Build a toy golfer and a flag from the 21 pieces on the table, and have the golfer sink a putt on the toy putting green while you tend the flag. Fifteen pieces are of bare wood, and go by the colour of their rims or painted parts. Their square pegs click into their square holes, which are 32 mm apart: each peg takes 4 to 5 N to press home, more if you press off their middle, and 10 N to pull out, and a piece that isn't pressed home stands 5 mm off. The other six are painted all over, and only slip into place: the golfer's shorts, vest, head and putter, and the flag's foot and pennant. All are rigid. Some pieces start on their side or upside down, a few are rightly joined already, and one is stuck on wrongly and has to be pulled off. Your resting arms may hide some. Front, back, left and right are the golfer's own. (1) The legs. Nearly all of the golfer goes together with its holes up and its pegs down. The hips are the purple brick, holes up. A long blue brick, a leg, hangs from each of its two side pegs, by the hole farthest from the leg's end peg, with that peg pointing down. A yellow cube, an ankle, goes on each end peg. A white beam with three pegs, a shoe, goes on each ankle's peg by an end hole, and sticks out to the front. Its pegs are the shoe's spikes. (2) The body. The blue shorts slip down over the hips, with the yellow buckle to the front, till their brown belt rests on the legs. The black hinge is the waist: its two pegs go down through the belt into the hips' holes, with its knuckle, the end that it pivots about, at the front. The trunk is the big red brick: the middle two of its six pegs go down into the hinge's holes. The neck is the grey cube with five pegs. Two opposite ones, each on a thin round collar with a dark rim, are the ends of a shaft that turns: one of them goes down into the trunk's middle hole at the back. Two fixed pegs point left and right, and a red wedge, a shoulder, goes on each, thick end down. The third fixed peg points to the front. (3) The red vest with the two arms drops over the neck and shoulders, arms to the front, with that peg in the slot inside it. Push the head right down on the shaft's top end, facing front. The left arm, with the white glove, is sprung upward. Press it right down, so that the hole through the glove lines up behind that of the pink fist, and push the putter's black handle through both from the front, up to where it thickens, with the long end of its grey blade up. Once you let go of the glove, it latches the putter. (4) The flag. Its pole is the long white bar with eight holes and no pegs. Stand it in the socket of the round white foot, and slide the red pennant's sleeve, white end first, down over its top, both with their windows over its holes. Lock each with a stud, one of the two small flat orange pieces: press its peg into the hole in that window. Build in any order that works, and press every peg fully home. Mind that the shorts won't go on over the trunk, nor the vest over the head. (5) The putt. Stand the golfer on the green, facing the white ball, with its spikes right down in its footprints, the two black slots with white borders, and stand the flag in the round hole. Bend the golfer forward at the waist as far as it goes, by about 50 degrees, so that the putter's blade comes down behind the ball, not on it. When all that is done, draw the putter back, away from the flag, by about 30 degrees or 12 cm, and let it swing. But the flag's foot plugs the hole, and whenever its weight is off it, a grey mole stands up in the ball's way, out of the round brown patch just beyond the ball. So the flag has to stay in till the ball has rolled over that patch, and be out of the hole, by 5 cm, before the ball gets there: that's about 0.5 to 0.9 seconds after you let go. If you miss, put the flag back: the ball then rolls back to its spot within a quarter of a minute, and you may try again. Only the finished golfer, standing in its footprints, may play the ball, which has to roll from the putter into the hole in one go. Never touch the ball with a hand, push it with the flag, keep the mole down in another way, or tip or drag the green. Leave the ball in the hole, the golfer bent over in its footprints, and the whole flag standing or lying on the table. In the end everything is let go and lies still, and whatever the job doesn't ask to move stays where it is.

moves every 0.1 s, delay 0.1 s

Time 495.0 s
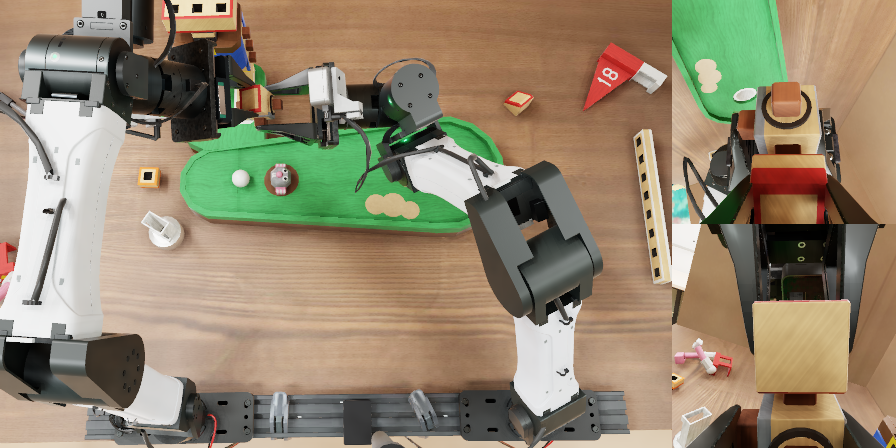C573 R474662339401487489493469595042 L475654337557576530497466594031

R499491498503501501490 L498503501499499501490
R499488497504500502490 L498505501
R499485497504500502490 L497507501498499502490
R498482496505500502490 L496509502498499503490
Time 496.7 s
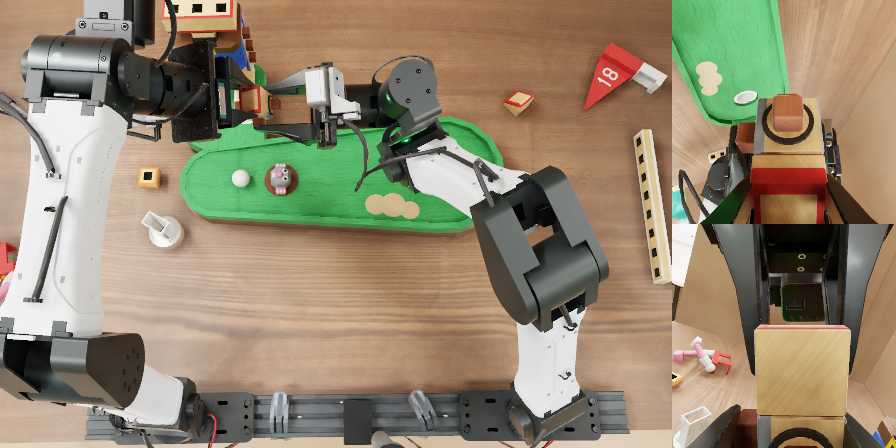C573 R473661339401489490494468595042 L475655337557577529496467594031

R498450485513498507490 L488530504492497509490
R498447484514498508490 L488532504492497509490
R498445482514498508490 L487534504492497510490
R498442482515498508490 L486536504491497510490
R500500500500500500490 L500500500500500500490
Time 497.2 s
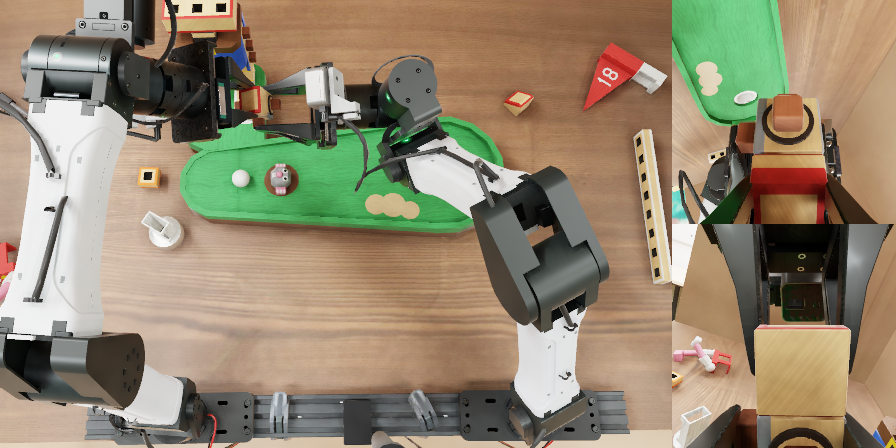C573 R473662339401489490494468595042 L475655337557577529496467594031

L500500500
R500497499
R500497499 L499502500
R499497499501500501525 L499502500
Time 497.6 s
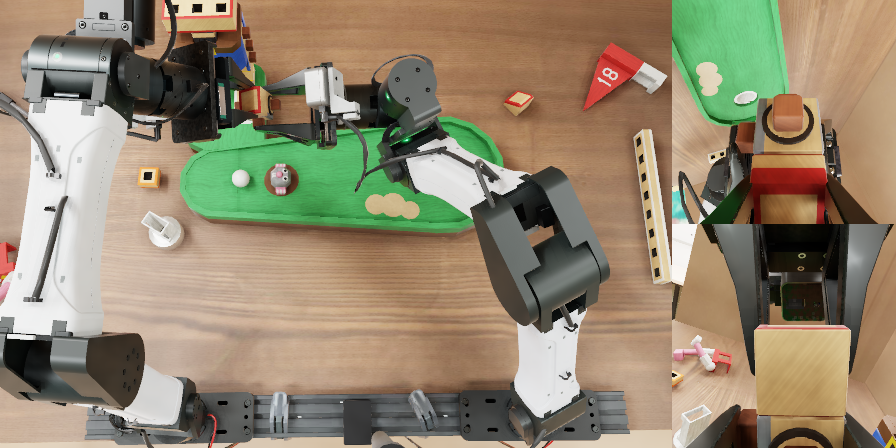C573 R473662339401489490494468595042 L475655337557577529496467594031

R499497499501500500525 L499502500
R500498499500500500516
hold
R500502502
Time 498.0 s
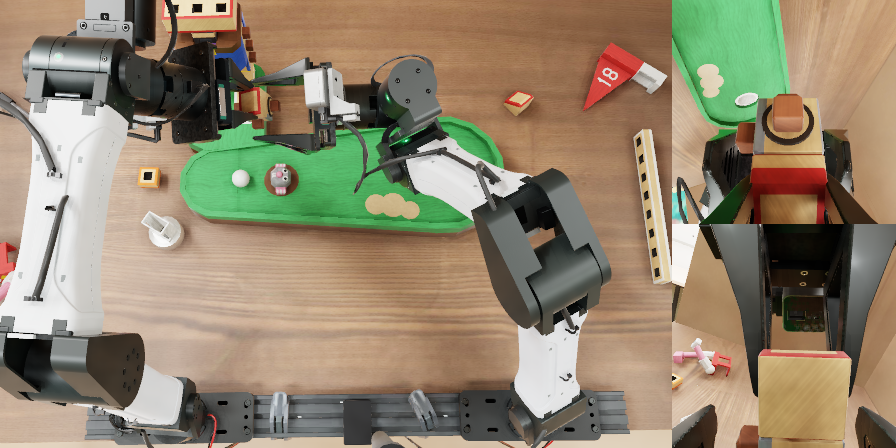C573 R473660338401488489494466594066 L474656337556577529496467594031

R500504503
R514509504498501499500
R529514505496501498500
R530515504495500498500
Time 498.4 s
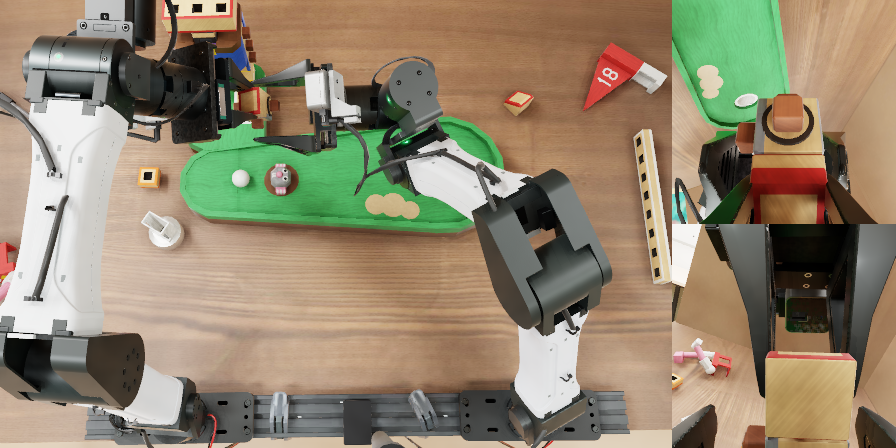C573 R475661337401488489493466594066 L474656337556577529496467594031

R534512511493504498500
R532509512491507498500
R532510513487512498500
R531511516484515498500
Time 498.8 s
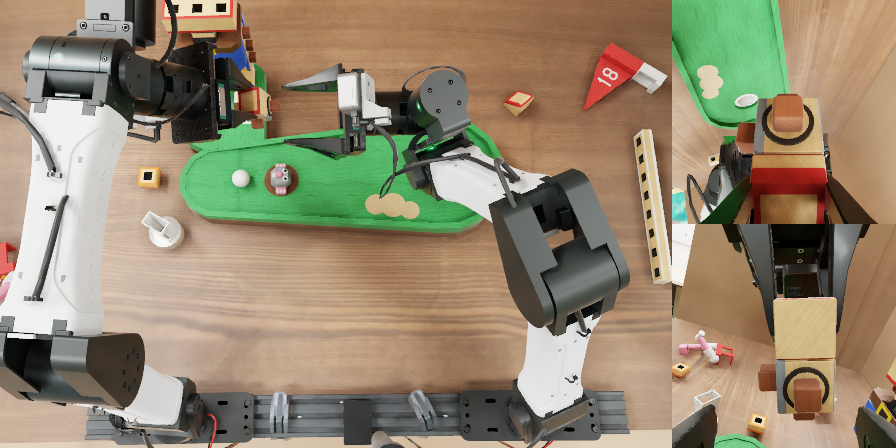C573 R485664338401490495498473596066 L474656337556577529496467594031

R530512519482519498500
R530514522481522498500
R531513524482523498500
R531513525483524498500
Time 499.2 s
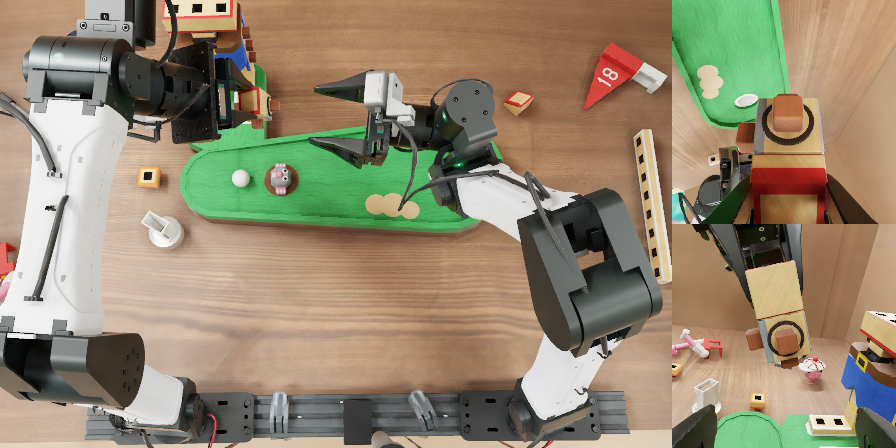C573 R494667341401494514515491598066 L474656337556577529496467594031

R532514525483524498500
R532515525482524498500
R533515525482524498500
R534515524482524498500
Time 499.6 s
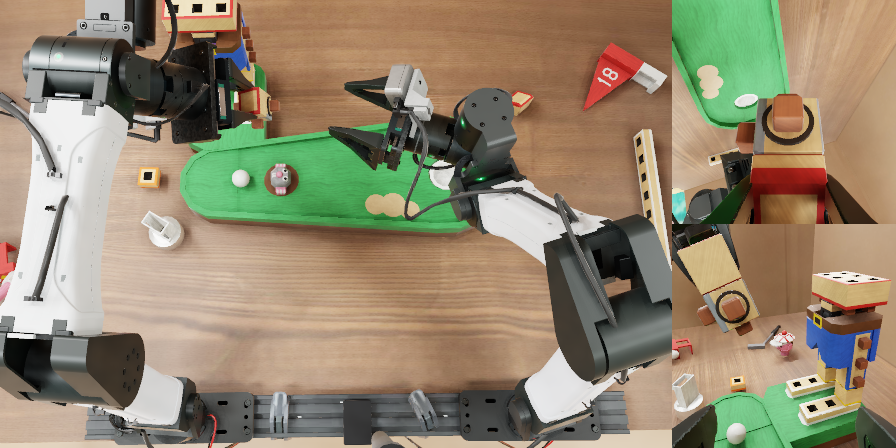C573 R502671345406502535535507593066 L474656337556577529496467594031

R535516524483524498500
R535517523483524498500
R535517523482524498500
R536518522482524498500
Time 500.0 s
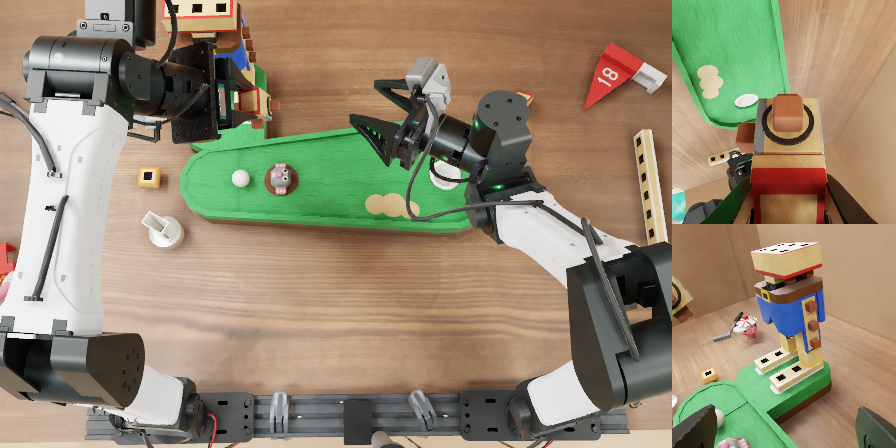C573 R509674348415512551552520583066 L474656337556577529496467594031

R536511524484525498500
R536506526485525498500
R537506526485525498500
R537504527486525499500
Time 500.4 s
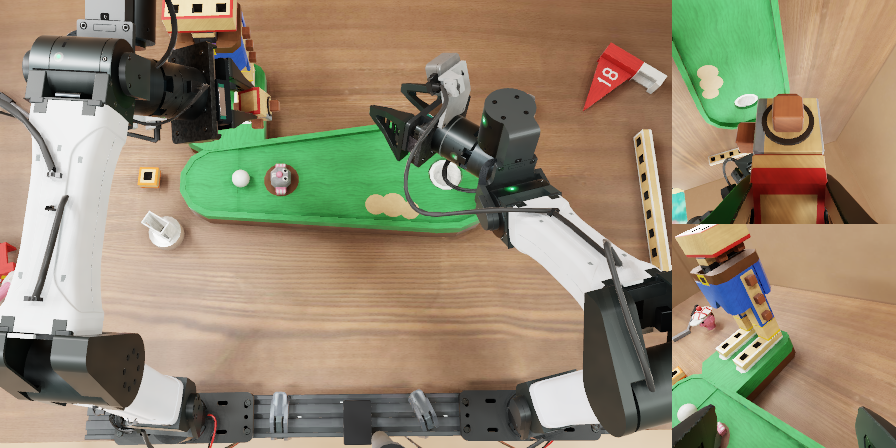C573 R519680352430529565572533561066 L474656337556577529496467594031

R538503527487525499500
R538503526487524499500
R533503524489521499500
R528503522491518499500
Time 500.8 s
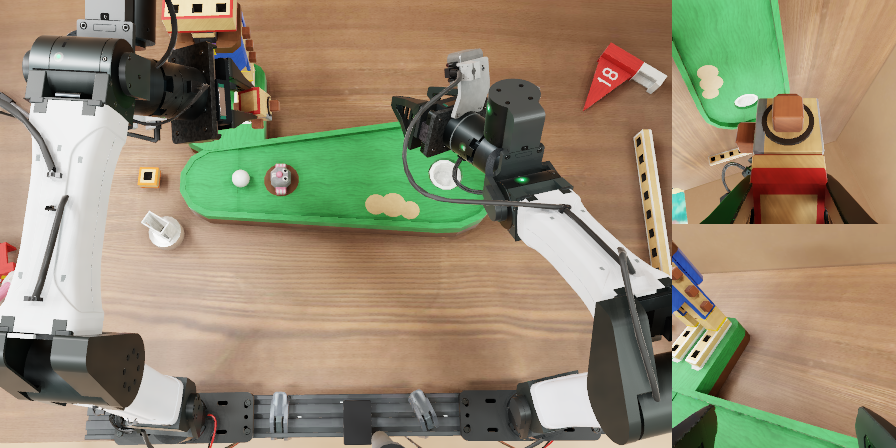C573 R528684356446543572583539538066 L474656337556577529496467594031

R524505519491516499500
R524509518491515499500
R528512520488517498500
R533515522485520498500
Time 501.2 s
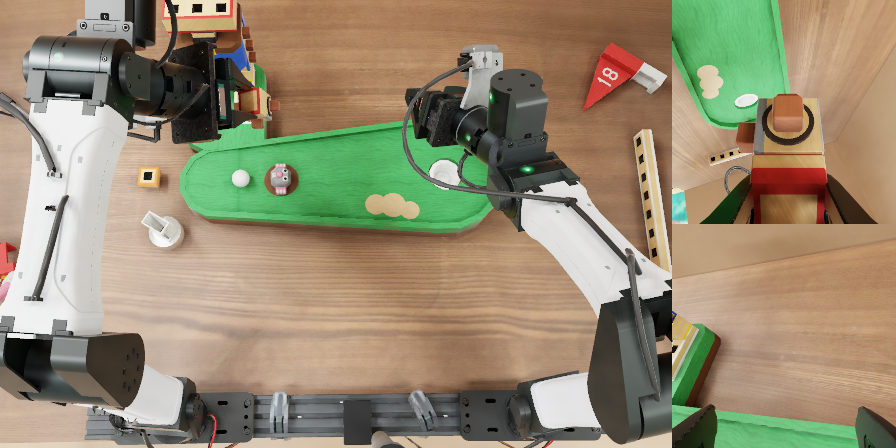C573 R533685357457552573588541523066 L474656337556577529496467594031

R536517524484522497500
R538517523484524497500
R538517523484524497500
R538516523484525497500
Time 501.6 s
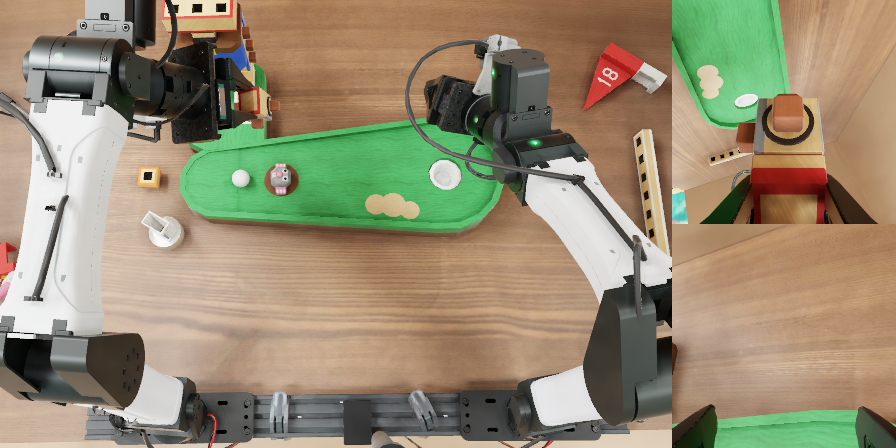C573 R542689360473567569592539498066 L474656337556577529496467594031

R539516523485525497500
R539517522485525497500
R539518521484525497500
R539518521484524497500
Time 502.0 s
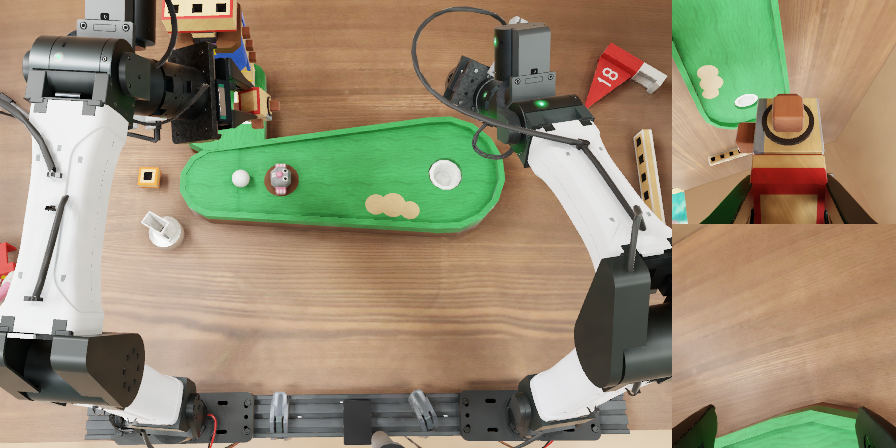C573 R551692364490580559590533471066 L474656337556577529496467594031

R539518521485524496500
R539518520485524496500
R538519519485524496500
R538520519485524496500
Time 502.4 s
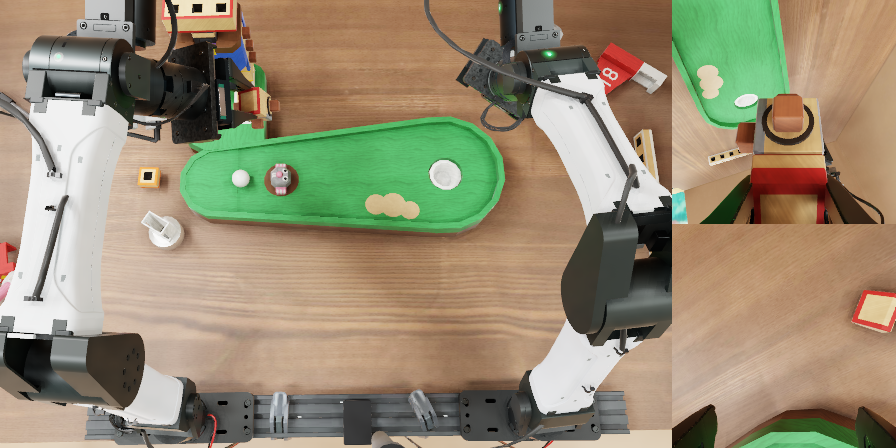C573 R559695368504590543582522447066 L474656337556577529496467594031

R537522518486523496500
R536524517487522496500
R531529512489518496500
R526532509491514496500
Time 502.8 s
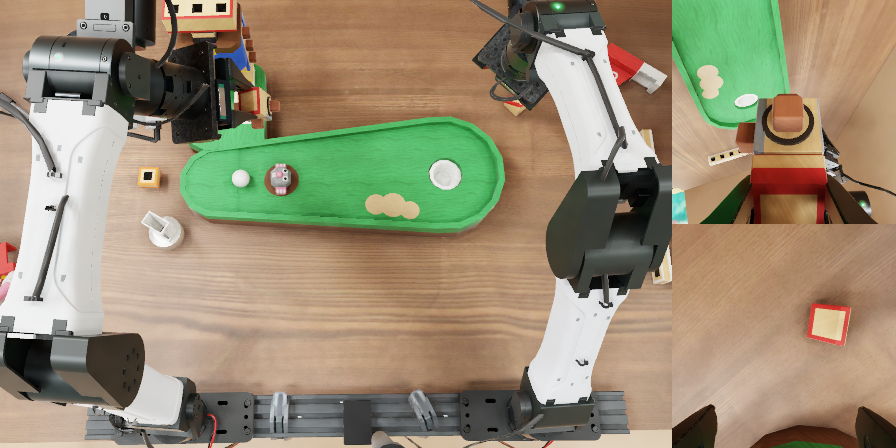C573 R567699371514595528571510430066 L474656337556577529496467594031

R521531505493510497500
R517528504494507498500
R516526503495505498500
R515525502495504498500
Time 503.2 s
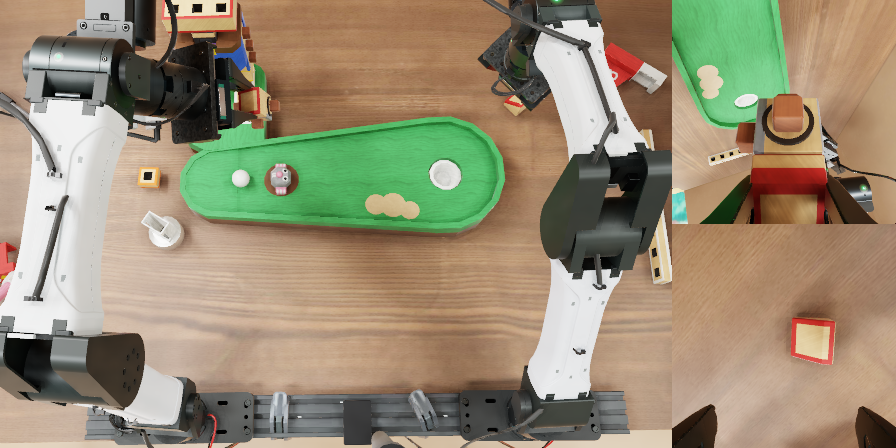C573 R570704372516596523567507426066 L474656337556577529496467594031

R514525501495503498500
R513526501495503498500
R513528501495503498500
R513529501495503498500
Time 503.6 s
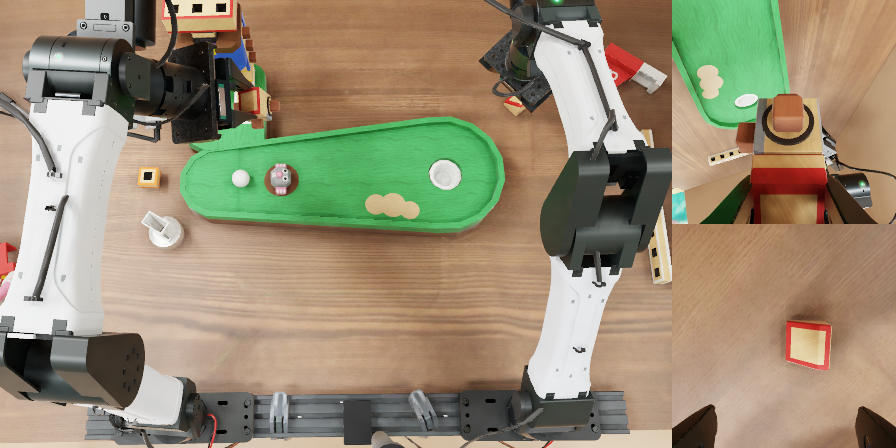C573 R570705372516596522566506425066 L474656337556577529496467594031

R513528500495503498500
R513526499494503498500
R512525499494503498500
R512524499495502498500
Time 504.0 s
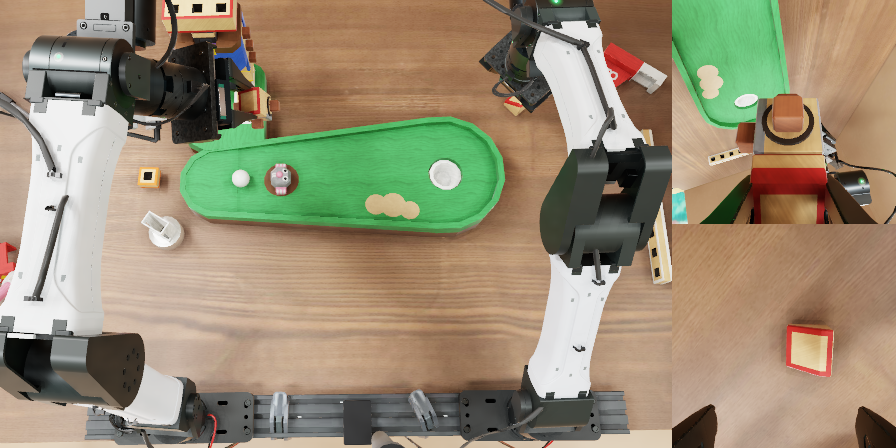C573 R571707372516596521566505425066 L474656337556577529496467594031

R512521499495502498500
R512520499496502498500
R512519499496502498500
R511520499496502498500
R511520499496502498500
R511520498495502498500
R511520498495502498500
R511520498495502498500
R511520498495502498500
R511520498495502498500
R511520498495502498500
R511520498495502498500
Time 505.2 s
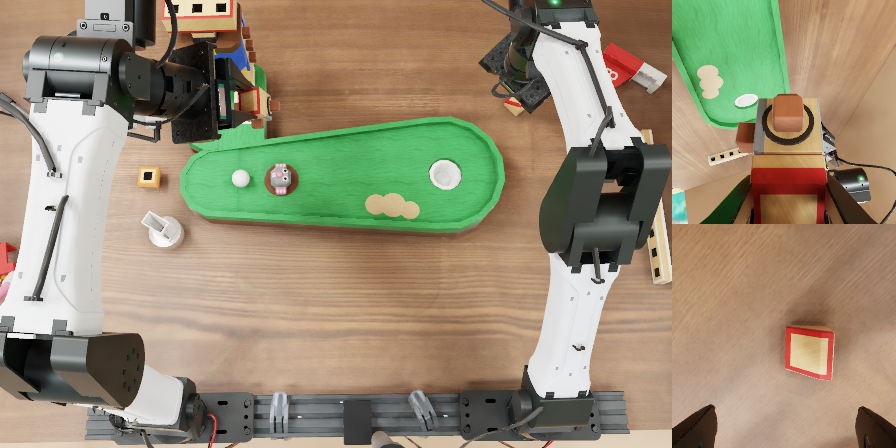C573 R571708372516596521566505425066 L474656337556577529496467594031

R510516499496502498500
R507509500
R503500502
R501496503
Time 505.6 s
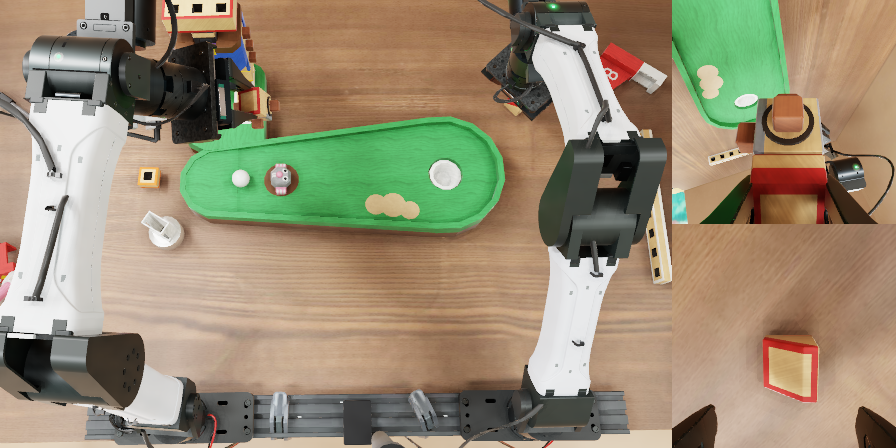C573 R574713371518597516565501424066 L474656337556577529496467594031

R501496503
R501497503
R500497503
R500497503
R500497503
R500497503
R503504505
R504511505
R505517505501499499500
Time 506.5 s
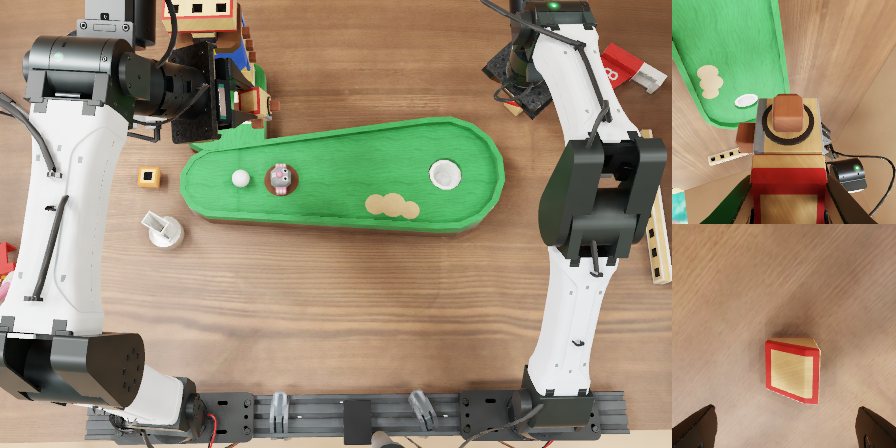C573 R574713372518597517565501424066 L474656337556577529496467594031

R505516504
R504517499
R503519496497499500500
R503520496496499500500
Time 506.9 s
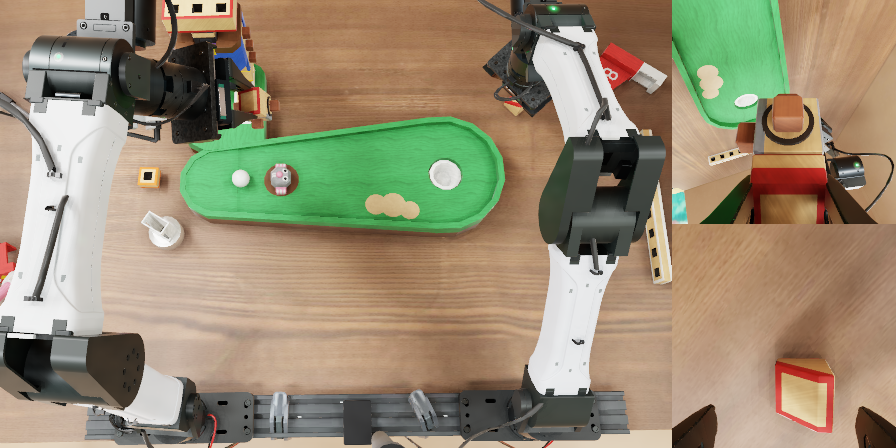C573 R575715375519596520564503424066 L474656337556577529496467594031

R503520496497499500500
R503519497
R503517497
R502515495
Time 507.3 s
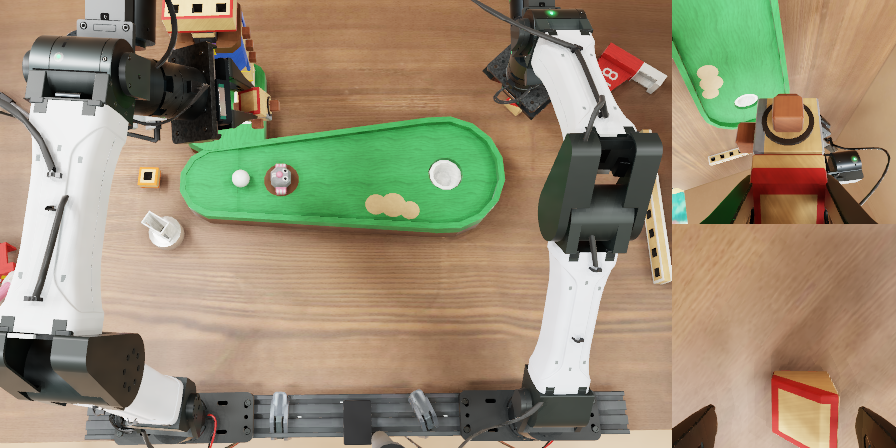C573 R576719375519596520564503424066 L474656337556577529496467594031

R501513495497499500500
R500512495497499500500
R500510495
R500509496
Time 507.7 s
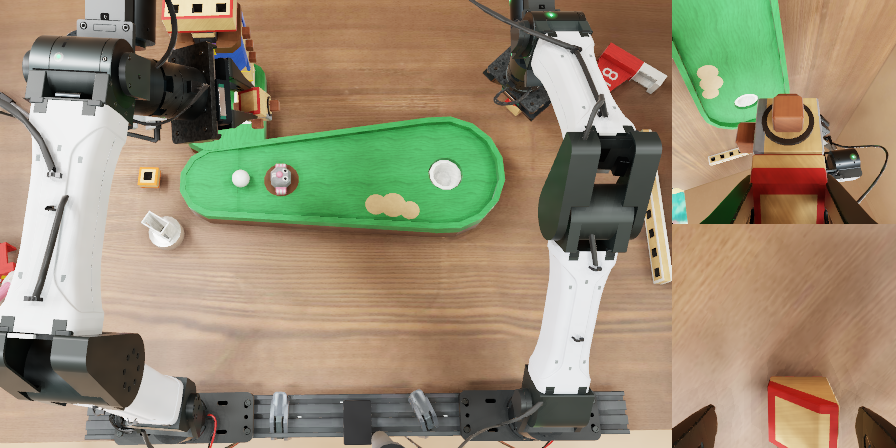C573 R576720375519596519564502424066 L474656337556577529496467594031

R500508496
R500508496
R500508496
R500508496
R500508496
R500508496
R500508496
R500507496
R500504498
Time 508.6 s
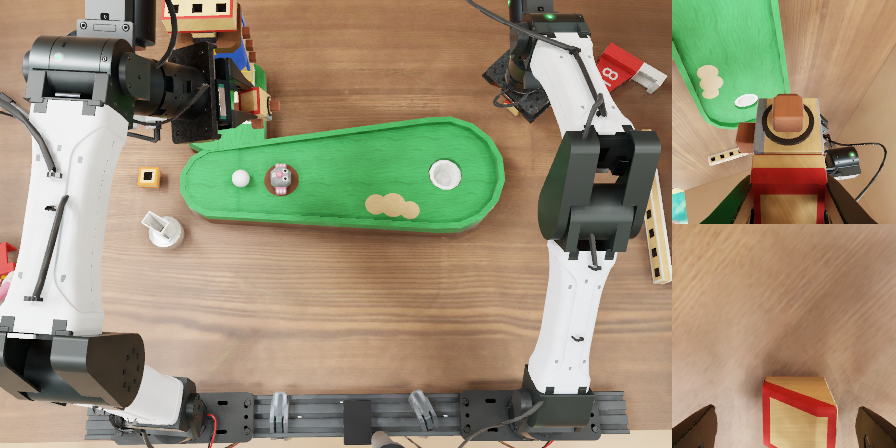C573 R576721374519597518565501424066 L474656337556577529496467594031

R500502499
hold
hold
hold
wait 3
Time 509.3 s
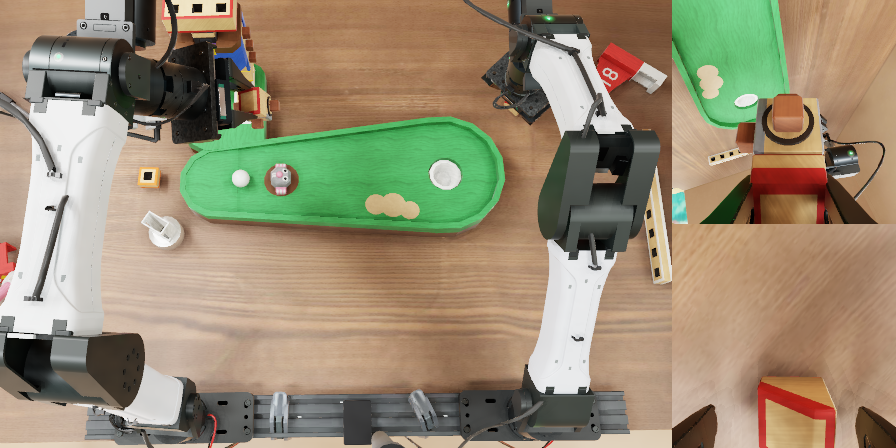C573 R576722374519597517565501424066 L474656337556577529496467594031

hold
hold
hold
R500500500500500500460
R500500500500500500460
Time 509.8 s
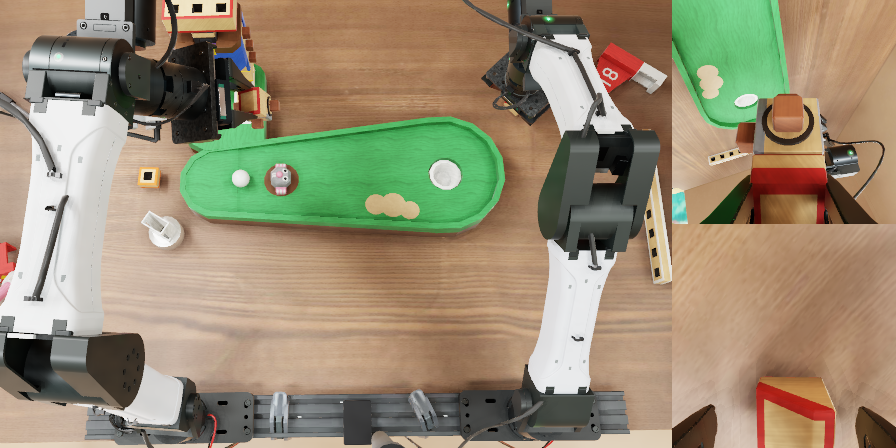C573 R576722374519597517565501424046 L474656337556577529496467594031

R500499500500500500473
R500500500500500500488
R500499501500500500488
R500499500500500500489
